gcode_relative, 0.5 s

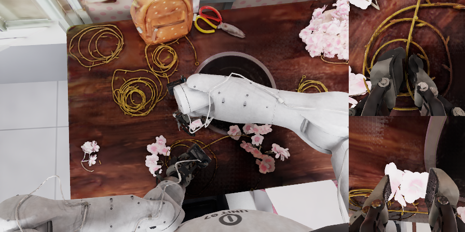R 363 -20 25, -10 -2 -99, 23 -97 0, 46. L 237 23 25, 49 -40 -77, -79 -57 -20, 4. Camera 227 73 930, 18 -3 -98, -16 -99 0

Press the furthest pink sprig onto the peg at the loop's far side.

T1 G91 G1 X-12.3 Y2.2 Z0.3 A0.0 B0.0 C0.0 S0.9
T2 G91 G1 X-0.3 Y-0.5 Z0.0 A0.0 B0.1 C-0.1 S0.0
